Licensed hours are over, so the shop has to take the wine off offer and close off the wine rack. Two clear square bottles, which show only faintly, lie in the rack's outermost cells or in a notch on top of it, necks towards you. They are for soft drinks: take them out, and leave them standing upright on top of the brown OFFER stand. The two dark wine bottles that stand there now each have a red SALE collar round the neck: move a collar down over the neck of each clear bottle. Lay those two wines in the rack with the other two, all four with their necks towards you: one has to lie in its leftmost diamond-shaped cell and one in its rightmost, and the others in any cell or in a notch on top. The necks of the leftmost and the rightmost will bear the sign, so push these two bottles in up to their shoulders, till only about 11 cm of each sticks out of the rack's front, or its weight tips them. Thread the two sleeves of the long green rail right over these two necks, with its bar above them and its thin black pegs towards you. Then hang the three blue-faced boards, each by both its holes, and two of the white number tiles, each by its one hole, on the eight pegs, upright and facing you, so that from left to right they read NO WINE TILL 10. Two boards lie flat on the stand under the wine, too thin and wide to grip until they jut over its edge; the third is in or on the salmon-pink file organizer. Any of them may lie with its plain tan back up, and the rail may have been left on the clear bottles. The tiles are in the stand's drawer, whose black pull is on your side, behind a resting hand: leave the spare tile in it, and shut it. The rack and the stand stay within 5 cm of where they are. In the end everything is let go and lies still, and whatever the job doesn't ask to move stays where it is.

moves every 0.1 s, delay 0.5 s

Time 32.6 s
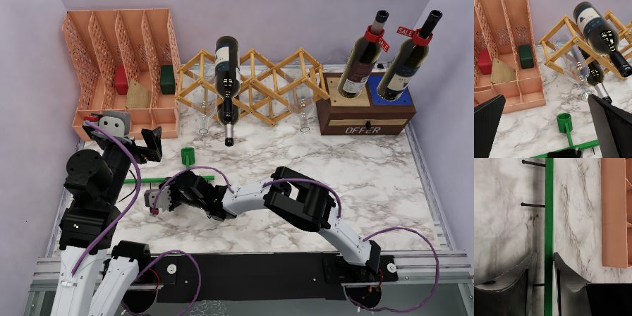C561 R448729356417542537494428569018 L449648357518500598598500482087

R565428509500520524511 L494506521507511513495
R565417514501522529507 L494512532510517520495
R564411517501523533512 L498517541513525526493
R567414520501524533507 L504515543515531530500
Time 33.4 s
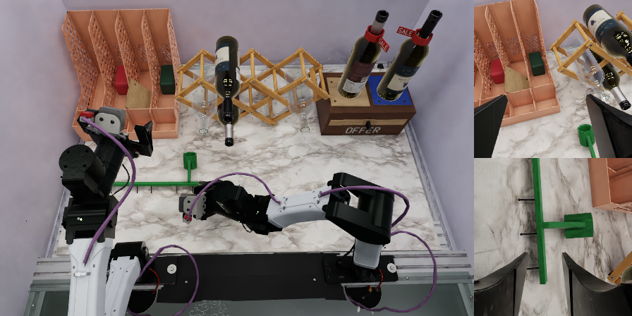C561 R479710347421537549514433573037 L442651366523497597597513478081

R579444513496524524511 L524519511530529533495
R581452512495523521507 L525527508530527532500
R582458510494523519512 L529534502530525531500
R582462509493522518507 L533537498531524530500
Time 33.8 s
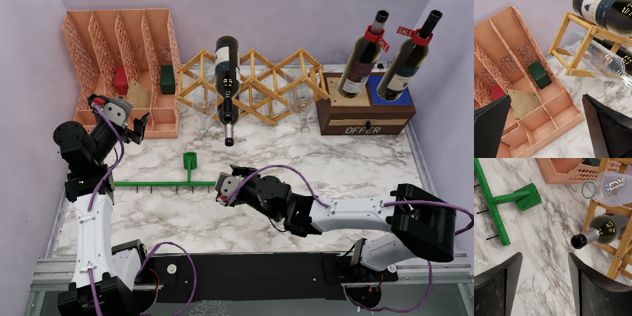C561 R501692350426518564545443568050 L441659381549496587581539456074

R581465508492522517511 L540543492532524529500
R579465508492521516507 L543547489533524528500
R576459506493520517511 L544550487533522527495
R573455504494518518507 L543550487533521525495
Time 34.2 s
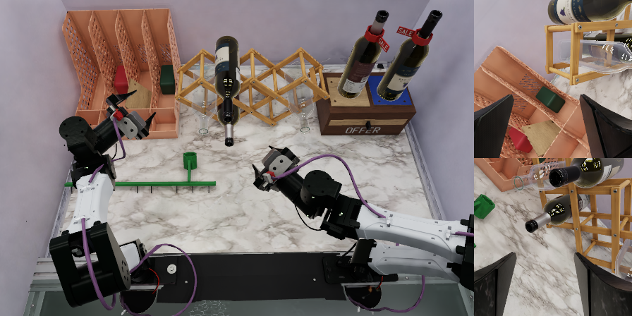C561 R524673354438504579571460558063 L446666386571494570553570452069

R564458501495514517509 L538546487530519522495
R554462498496511516505 L534543487527517520500
R535472497497505512506 L525536488520514516500
R522476494498501509500 L520532488514511512500
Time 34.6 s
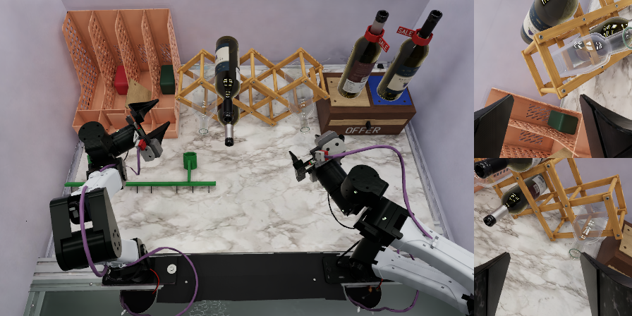C561 R550664358459502591589477540075 L458680386586498551522591466068

R509479494501498506500 L513525490506508508500
R502479494503497504500 L509519493502506505500
R498481495505497502500 L507513494499505502500
R499481496505498501500 L505509495497504501500
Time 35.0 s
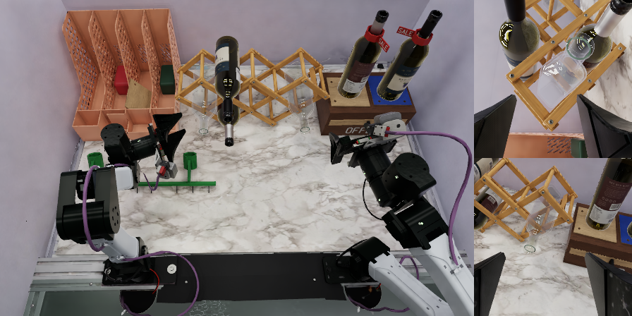C561 R572654360479502598598494521084 L468691384593504537499600494063

R501479497507499501500 L505509495495504500500
R502477498507500500500 L504508495495503499500
R503476498508500500500 L504507494494503499500
R503477498508501500500 L504507494494503499500
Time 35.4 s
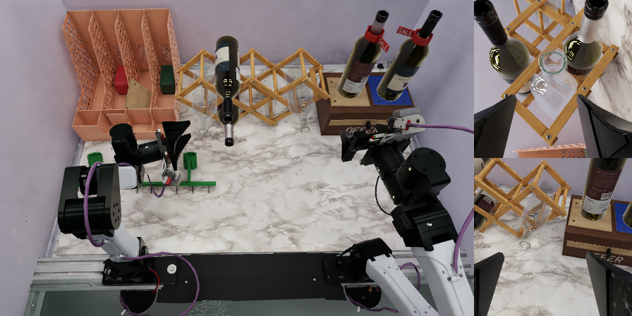C561 R574654359478506597597501522086 L470695383594508533491600504063

R503476498508501500500 L504507494495503499500
R503476498508501500500 L504507494494503499500
R503476498508501500500 L504507494494503499500
R503476498508501500500 L504507494494503499500
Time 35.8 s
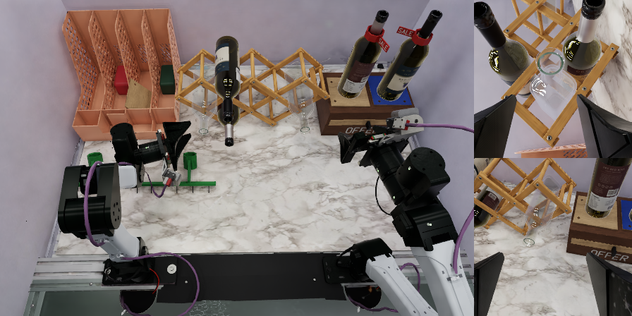C561 R573655358477507597597501523086 L471695383594508533490599504063

R503476498508501500500 L504507494494503499500
R503476498508501500500 L504507494495503499500
R503478498507501500500 L504507494495503499500
R502483499506501500500 L504506494495503499500
R502489500505501499500 L504507494495503499500
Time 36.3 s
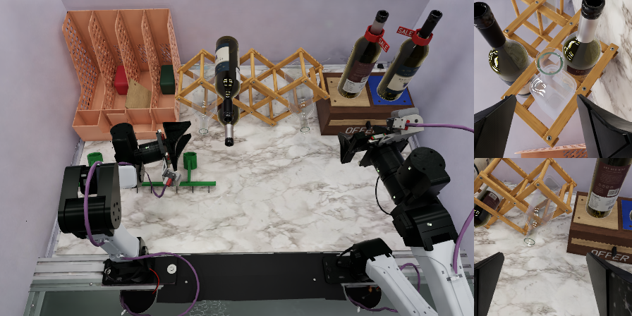C561 R573654358477507597597502523086 L471696383594508533490599504063

R502493501504501499500 L504507494495503499500
R502493501504500499500 L504507494495503499500
R501493501504500499500 L504507494495503499500
R501494500503500499500 L504507494495503499500
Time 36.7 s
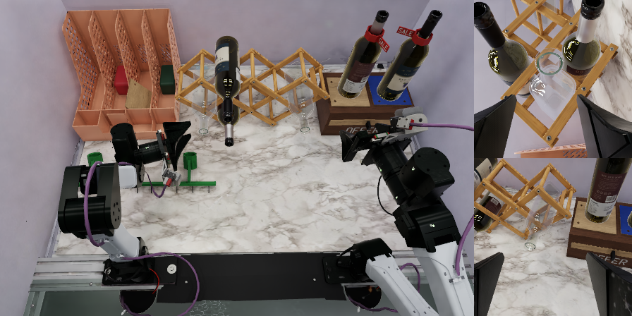C561 R573651358477504597597502523086 L471696383594508533490599504063

R500494500503500499500 L504506495495503499500
R500494500503500499500 L503506495495503499500
R501494500503500499500 L502504497496502499500
R501494500503500499500 L501503498497501499500
R500494500503500499500 L501501499
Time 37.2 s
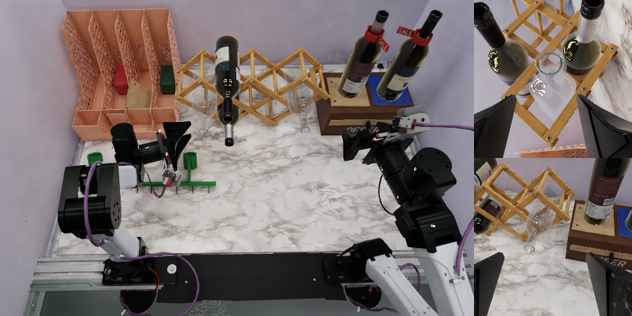C561 R574650358477503597597502523086 L471696383594508533490599504063

R500495500503500499500 L501501499
R500494500503500499500 L504501504
R501494500503500499500 L507501509498500498500
R501494500503500499500 L513500518
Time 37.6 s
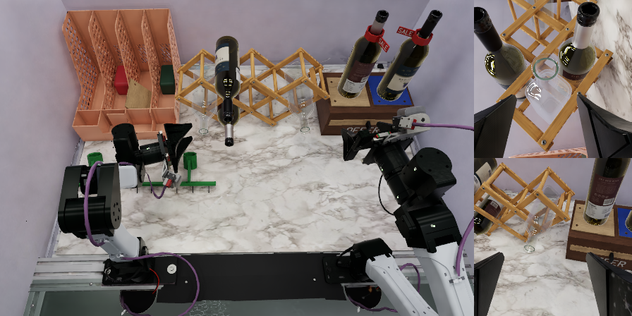C561 R574650358477503597597502523086 L471697382595509531491600501063

R500494500503500499500 L517498525
R500494500503500499500 L519495526
R500494500503500499500 L520494523501496500500
R501494500503500499500 L518496519500496500500
R501494500503500499500 L517496517500495499500
R500494500503500499500 L510497515500495499500
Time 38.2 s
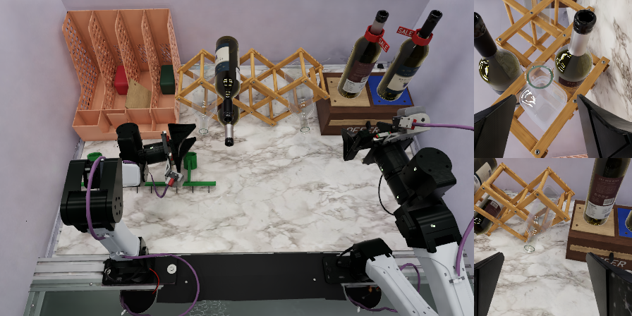C561 R574650358477503597597502523086 L476699384596508527492600498063

R500494500503500499500 L505498512500495499500
R500494500503500499500 L499496511501495499500
R501494500503500499500 L497494510502495499500
R501494500503500499500 L498495508502496500500
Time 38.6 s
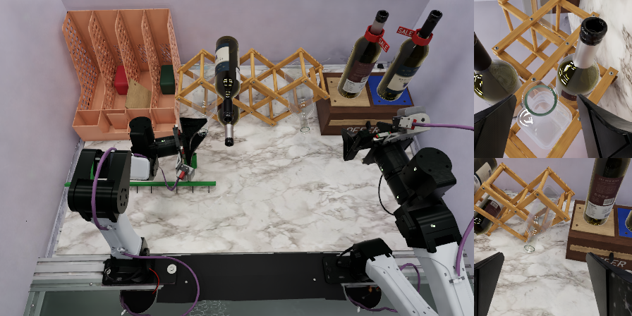C561 R574650358477503597597502523086 L483699388596508526492600499063

R500495500503500499500 L498496507502497500500
R500494500503500499500 L498496506501497500460
R500494500503500499500 L498496506501497500460
R501494500503500499500 L498496506501497500460
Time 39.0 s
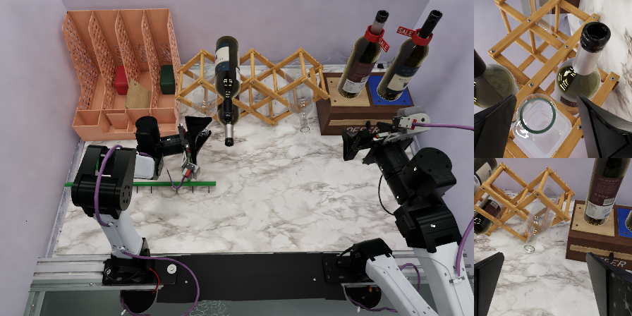C561 R574650358477503597597502523086 L485699389596508527492600498063

R501494500503500499500 L498497506500497500471
R500494500503500499500 L498497506500497500471
R500494500503500499500 L498497506500497500471
R501494500503500499500 L498497506500497500490
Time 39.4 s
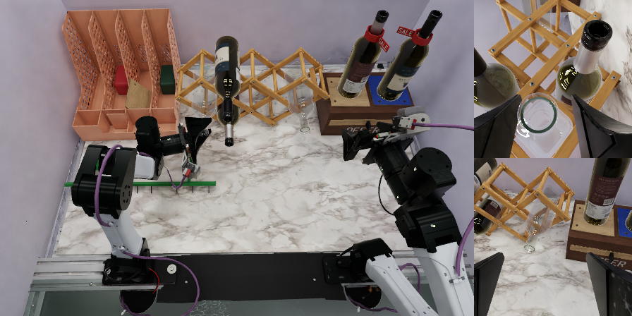C561 R574650358477503597597502523086 L485699389596508527492600499030

R501494500503500499500 L498497506500497500490
R500494500503500499500 L498497505
R500494500503500499500 L498497505
R500495500503500499500 L498497505
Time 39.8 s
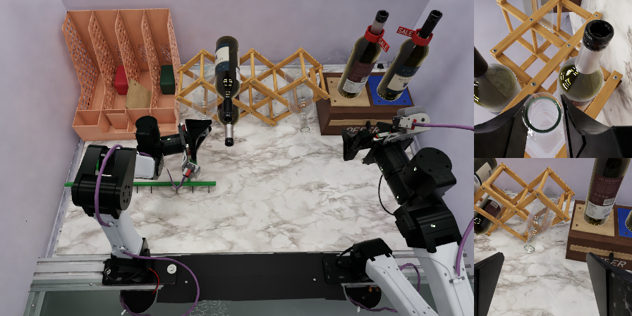C561 R574650358477503597597502523086 L485699389596508527492600499030

R501494500503500499500 L498497505
R501494500503500499500 L498497505
R500494500503500499500 L498497505
R500494500503500499500 L498497505
R500494500503500499500 L498497505
R501494500503500499500 L498498504
R501494500503500499500 L498498503
R500494500503500499500 L498498502
R500494500503500499500 L498499502
R500494500503500499500 L498499502
R501494500503500499500 L498499502
R501494500503500499500 L498498502
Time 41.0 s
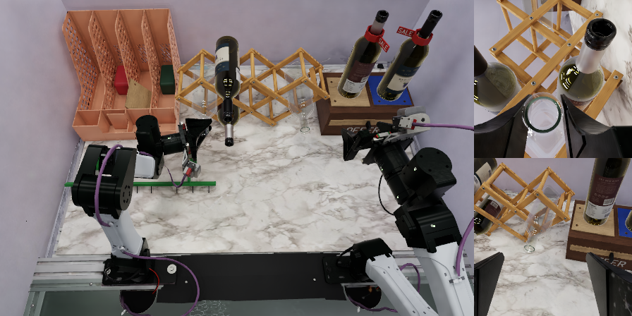C561 R574650358477503597597502523086 L485699390596508528492600498030

R500494500503500499500 L498499502
R500494500503500499500 L498499502
R500494500503500499500 L498499502
R501494500503500499500 L498499502
R501494500503500499500 L498499502
R500495500503500499500 L498499502
R500495500503500499500 L499499501
R501495500503500499500
R501494500503500499500 L500476495515500501490
R500495500503500499500 L500453489528500501490
R500495500503500499500 L500452482527500501490
R500494500503500499500 L501453475526501501490
R501495500503500499500 L502458462524503500490
R501494500503500499500 L503462453523504500490
R500494500503500499500 L505469444520504500490
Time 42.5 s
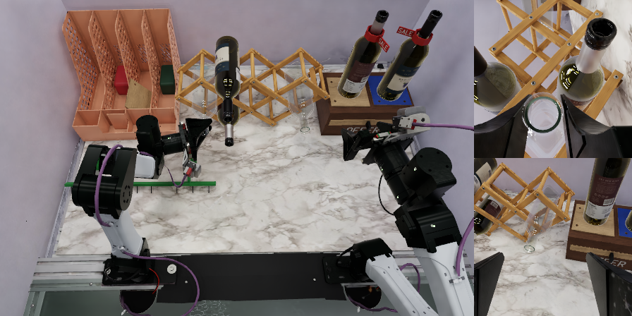C561 R574650358477503597597502523086 L485698390595508529492600499030

R500494500503500499500 L507469441520505500490
R500495500503500499500 L507469442520505499490
R501494500503500499500 L505470443519505499490
R501495500503500499500 L504473446518505499490
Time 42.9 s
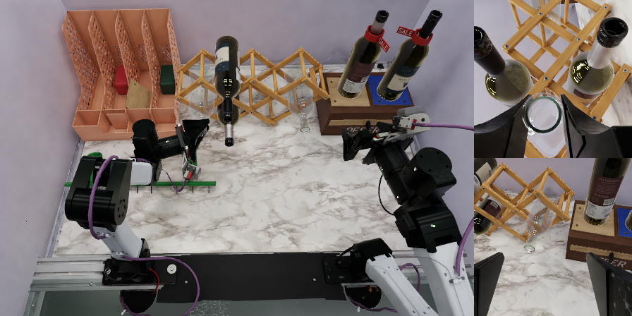C561 R574650358477503597597502523086 L483695384594508534491600502030

R500495500503500499500 L504475447517504499490
R500495500503500499500 L505466454518504498490
R500494500503500499500 L505458461518503497490
R501494500503500499500 L502434463506498491490
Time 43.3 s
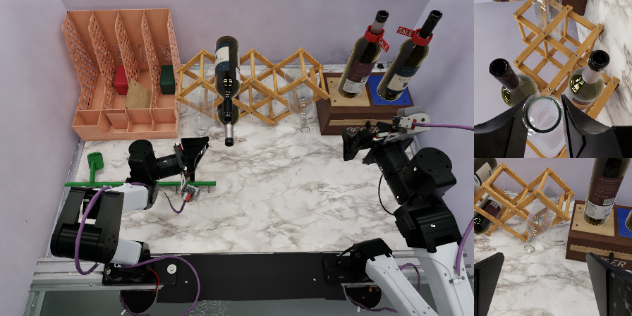C561 R574650358477503597597502523086 L484693367594507533491600504030

R501495500503500499500 L499416459494493487490
R500494500503500499500 L497408457481493484490
R500494500503500499500 L496405458474493484490
R500494500503500499500 L496423462469498490490
